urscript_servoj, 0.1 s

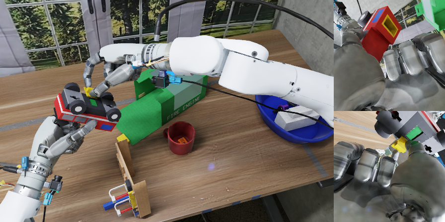R joints 1 -47 -53 -129 26 -46 15, 512 105 361, -17 65 -74, -98 -14 10, 20, tips -55 -147 232, -52 -176 233, -23 -143 136, -2 -144 133, 17 -151 126. L joints 65 65 25 -113 -49 -32 0, 465 117 318, -1 -99 10, 97 -4 -25, 45, tips -80 139 220, -88 205 222, -45 148 126, -24 150 123, -4 157 116. Camera 39 67 852, 59 -17 -79, -28 -96 0
servoj([0.0243, -0.8158, -0.9235, -2.2500, 0.4586, -0.7951, 0.2674]) # right
rq_move(201) # right
set_thumb([-0.055, -0.147, 0.232]) # right
set_index([-0.052, -0.176, 0.233]) # right
set_middle([-0.023, -0.143, 0.136]) # right
set_ring([-0.002, -0.144, 0.133]) # right
set_little([0.017, -0.151, 0.126]) # right
servoj([1.1315, 1.1303, 0.4414, -1.9752, -0.8538, -0.5565, -0.0013]) # left
rq_move(134) # left
set_thumb([-0.080, 0.139, 0.220]) # left
set_index([-0.088, 0.205, 0.222]) # left
set_middle([-0.045, 0.148, 0.126]) # left
set_ring([-0.024, 0.150, 0.123]) # left
set_little([-0.004, 0.157, 0.116]) # left

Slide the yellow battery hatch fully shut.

servoj([0.0206, -0.8138, -0.9223, -2.2566, 0.4649, -0.8057, 0.2642]) # right
rq_move(255) # right
set_thumb([-0.053, -0.150, 0.231]) # right
set_index([-0.051, -0.172, 0.232]) # right
servoj([1.1304, 1.1310, 0.4393, -1.9763, -0.8550, -0.5575, -0.0053]) # left
rq_move(242) # left
set_thumb([-0.080, 0.138, 0.220]) # left
set_index([-0.088, 0.204, 0.222]) # left
